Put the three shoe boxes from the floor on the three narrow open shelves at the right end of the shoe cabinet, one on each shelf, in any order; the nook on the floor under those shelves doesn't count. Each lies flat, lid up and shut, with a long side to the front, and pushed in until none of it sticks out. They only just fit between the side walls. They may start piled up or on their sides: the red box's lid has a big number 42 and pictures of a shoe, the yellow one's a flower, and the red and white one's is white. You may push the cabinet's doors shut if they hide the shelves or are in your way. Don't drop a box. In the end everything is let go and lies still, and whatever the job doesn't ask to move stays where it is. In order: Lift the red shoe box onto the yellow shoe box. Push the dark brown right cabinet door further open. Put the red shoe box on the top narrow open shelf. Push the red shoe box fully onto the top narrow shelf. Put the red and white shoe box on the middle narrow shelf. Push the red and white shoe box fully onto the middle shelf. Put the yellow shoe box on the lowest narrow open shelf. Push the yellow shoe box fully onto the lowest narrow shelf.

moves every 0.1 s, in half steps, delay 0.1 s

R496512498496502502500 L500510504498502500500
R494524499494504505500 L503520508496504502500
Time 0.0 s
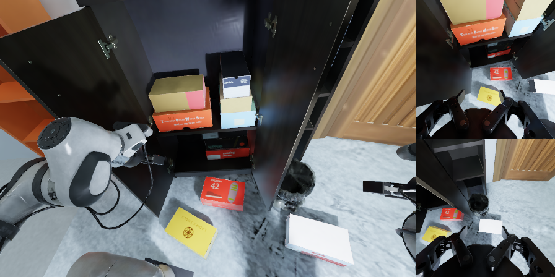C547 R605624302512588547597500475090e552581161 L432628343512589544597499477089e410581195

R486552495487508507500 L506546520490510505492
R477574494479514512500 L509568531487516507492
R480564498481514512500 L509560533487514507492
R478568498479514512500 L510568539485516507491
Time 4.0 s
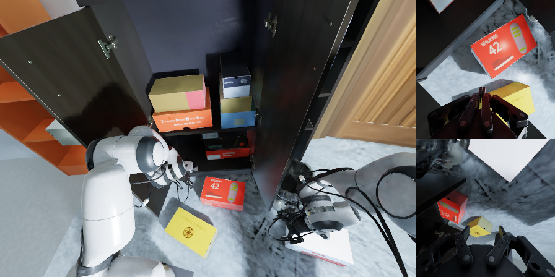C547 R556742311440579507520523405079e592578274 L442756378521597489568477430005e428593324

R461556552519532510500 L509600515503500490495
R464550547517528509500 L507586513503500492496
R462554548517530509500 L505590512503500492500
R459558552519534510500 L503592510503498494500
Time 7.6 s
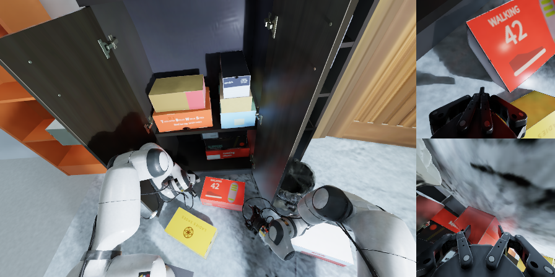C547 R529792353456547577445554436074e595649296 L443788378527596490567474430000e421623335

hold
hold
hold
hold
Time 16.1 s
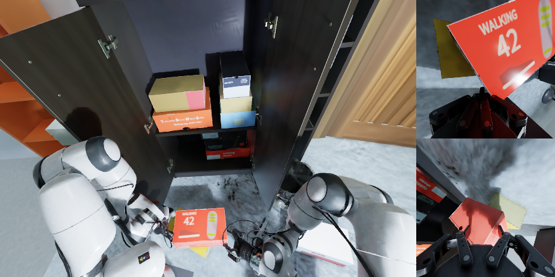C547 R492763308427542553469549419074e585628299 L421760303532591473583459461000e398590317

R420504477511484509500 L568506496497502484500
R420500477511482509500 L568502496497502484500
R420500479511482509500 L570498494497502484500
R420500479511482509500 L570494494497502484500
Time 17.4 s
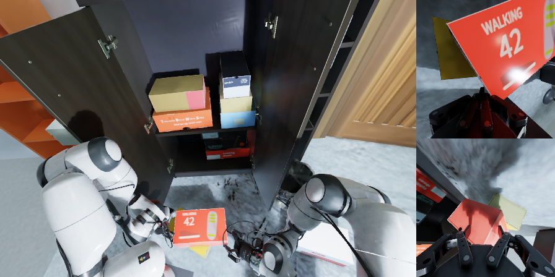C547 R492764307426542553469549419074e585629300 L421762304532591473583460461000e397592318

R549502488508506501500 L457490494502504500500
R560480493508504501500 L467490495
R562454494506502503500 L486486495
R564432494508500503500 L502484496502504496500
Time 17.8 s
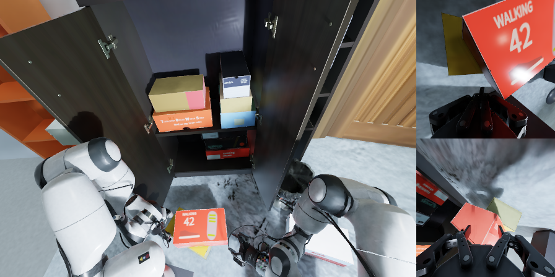C547 R501765303428542555467549419074e589628299 L415763304529592473584462461000e396592318

R550432499508500503500 L506484495501504494500
R553424505503496506491 L506484495501504494500
R553420511497492510491 L506484495501504494500
R560416515491490513492 L506484495
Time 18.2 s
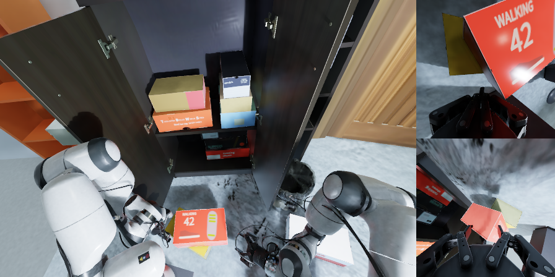C547 R509758303428542555466548419069e595622296 L415763304530592473583461460000e396592318

R547432514493492511500 L505484493
R550432522485490511491 L508486495
R549430526479486516491e508402459 L508490497
R547434528477486516492 L506494499
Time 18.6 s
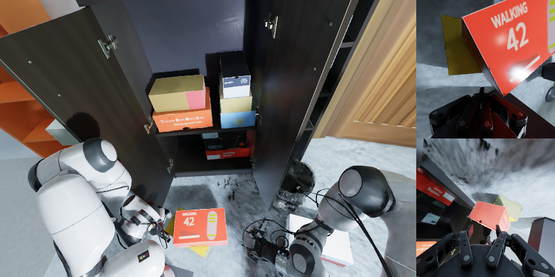C547 R517750305424541550466540415060e598609292 L415762303531591473582460459000e394591316

R554430537476484518491 L504500500
R556428537474484518491
R553434533475486516492 L500504500
R558436537475486516491 L500504502
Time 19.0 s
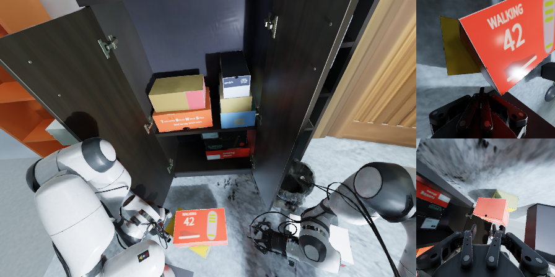C547 R525740309417540538469523408047e599596286 L416761303532591473581460458000e394590315

R558438537473484516491 L500504502e509504507
R554446537475486516492 L500504502
R556444545475486516491 L500504502
R556440545474486520491 L500504502
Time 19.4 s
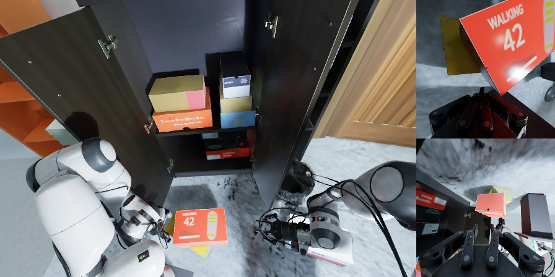C547 R533731313412538527473506404037e599588280 L416761303532591473582460459000e394590315

R554444543476486518493 L500504502
R558444545474486518491 L500504502
R560442545472484519491 L498504502
R556448541476486518492 L498504502
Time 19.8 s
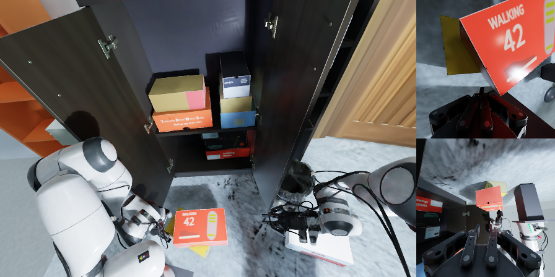C547 R541722318407533516479489403024e600584276 L416761303532591473582460460000e395590316

R560448543471488517493 L496504500
R564448542467488517493 L496504498
R559456535471488515492 L496504498
R566456538467490513493 L498504498
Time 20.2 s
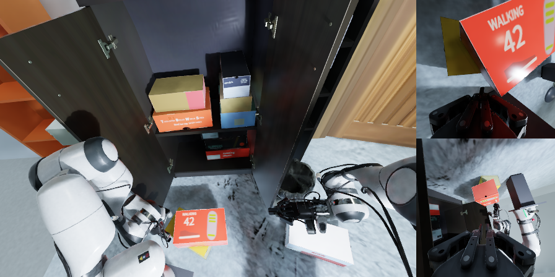C547 R548713323404527508484471406012e602583275 L416761303531591474582460459000e396590316

R570458538463494511493
R555472529471494509495
R557476527466498505500
R558478525460500502500
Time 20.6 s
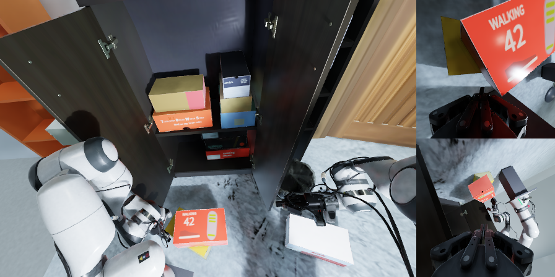C547 R556706328403522503487454412005e603583274 L416761303531591474582460459000e396590316

R560480523453504496494
R562480522453506492494
R558484517455510488495
R551488511454510484500
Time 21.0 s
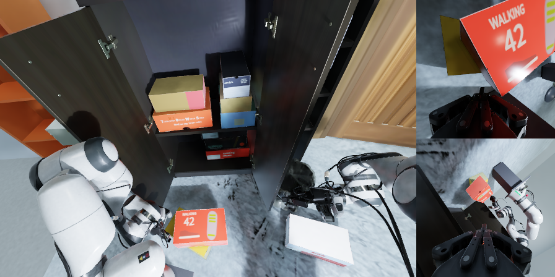C547 R564702331403524503481434427000e603582273 L416761303532591473582460459000e395590316

R545492508454512480500
R543498506454512476500
R539502507453512474500
R536504503453512474500
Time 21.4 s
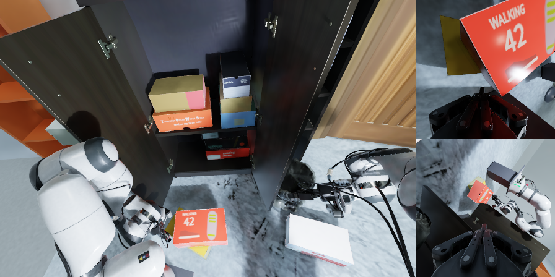C547 R570700334405531506470420447000e601578270 L416761303532591473582460459000e395590316

R533504511453512474500
R532504519453514474500
R520504546462510475500
R510506569468508479500
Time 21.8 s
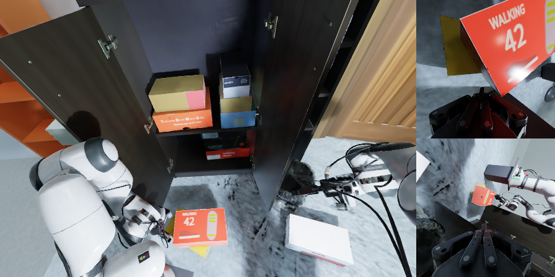C547 R574698337410543506457414474000e597575268 L416761303532591473582460459000e395590316

R506508570476502484500
R499514578485498487500
R494520585491496491500
R488528593493496493500
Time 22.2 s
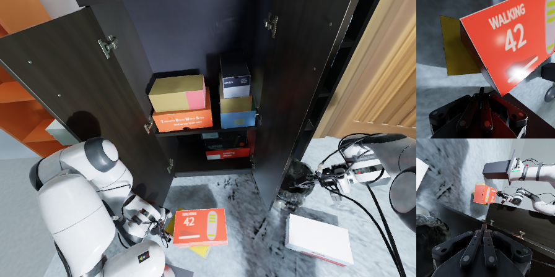C547 R572695345412548505452414484000e594574269 L416761303532591473582460459000e395590316

R470534593495498494500
R452536591
R458534570
R447530553500504498500
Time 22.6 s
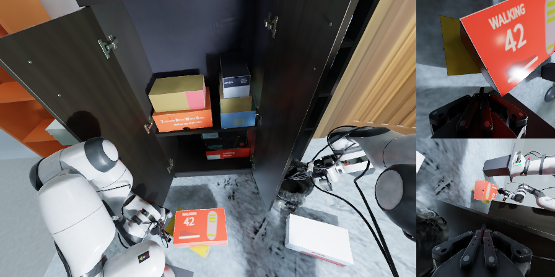C547 R567696355414550503450415486000e592577273 L416761303532591473582460459000e396590316

R436528542502510498500 Le510498503
R441524532502510498500 Le510498503
R426524523500514496500
R417520520500518496500
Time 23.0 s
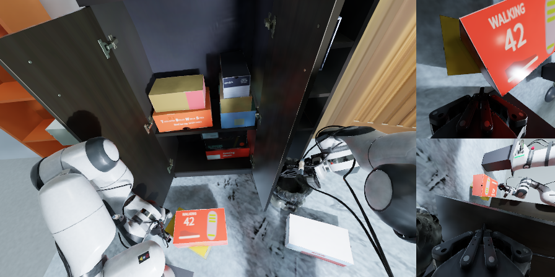C547 R558698360414551507449415488000e588577275 L416761303531591473582460459000e396590317

R413516516500522496500
R409512516499524494500
R407510518499524494500
R408508522499524494500
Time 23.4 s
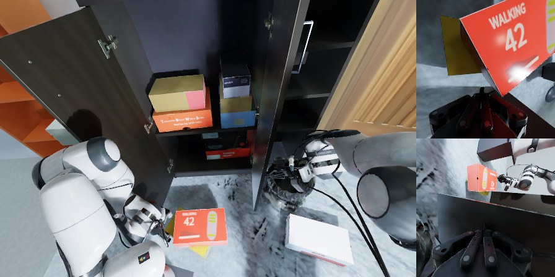C547 R545701363416551518447415495000e583576274 L416761303531591473582460459000e397590317

R408508528499526494500
R409510534499526494500
R409512538499526494500
R412512546499524494500
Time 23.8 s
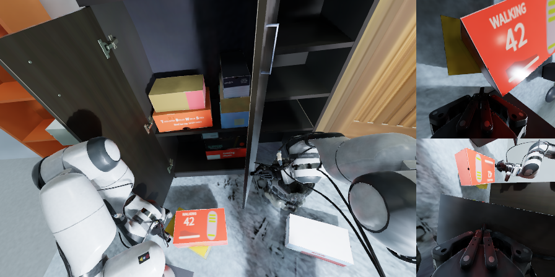C547 R530702367422554531445417506000e576573272 L416761303531591473582460459000e397590317

R415512554499524494500
R415512560502524496500
R419512576502526496500
R420514588502524496500
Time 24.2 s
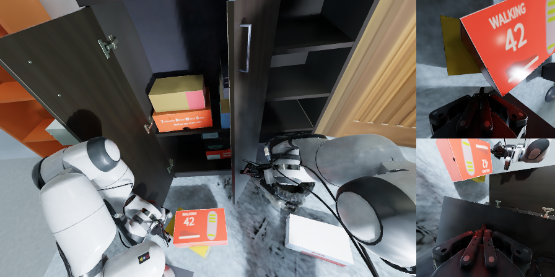C547 R519703371428557540444418514000e571573273 L416761303531591473582460459000e397590317

R420520596504524496500
R421524606502524498500
R426528613504526498500
R430530615504524498500
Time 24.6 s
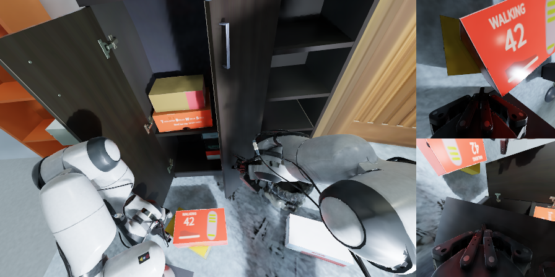C547 R509702379435559549445420524000e564576275 L416761303531591473582460459000e397590317

R436534618504526496500
R441534622504526496500
R449534619504524496500
R455534621504522496500
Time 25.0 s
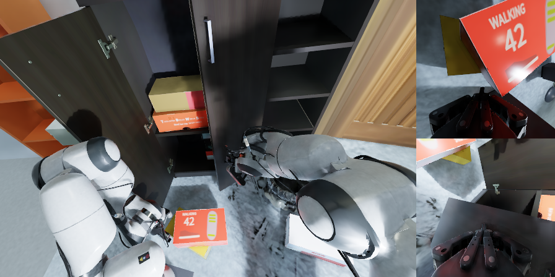C547 R500704391443560557449421532000e558584281 L416761303531591473582460459000e397590317

R465534618504522496500
R472532611504520496500
R479532598502518496500
R484530588502518496500
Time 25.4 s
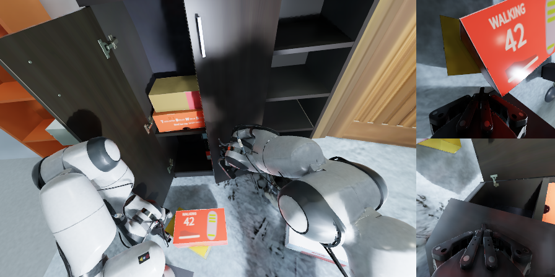C547 R495705402450561562451422538000e553593286 L416761303531591473582460459000e397590317

R489528577502518498500
R492526569502516498500
R493524561502514498500
R497524555502512498500
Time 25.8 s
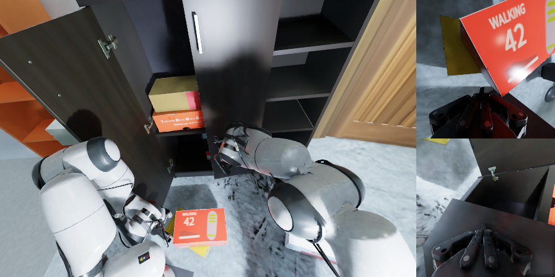C547 R493706409455562565453422542000e549600289 L416761303531591473582460459000e397590317

R497522553502510498500
R499522550502510498500
R498522548502510498500
R498522542504508498500
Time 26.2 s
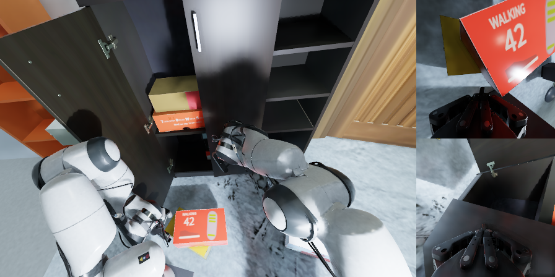C547 R492707412459562566455423545000e547604290 L416761303531591473582460459000e397590317

R499522536504504498500
R501522530
R503520528
R504518526
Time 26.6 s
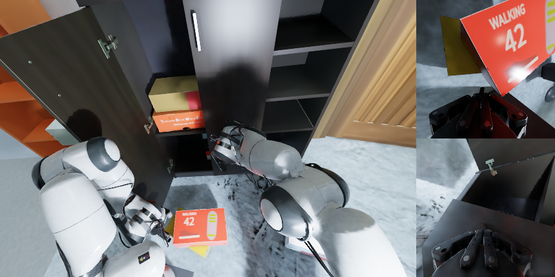C547 R492707414460562567456423545000e546606291 L416761303531591473582460459000e397590317

R504518526
R502516526
R500508524
R500496520
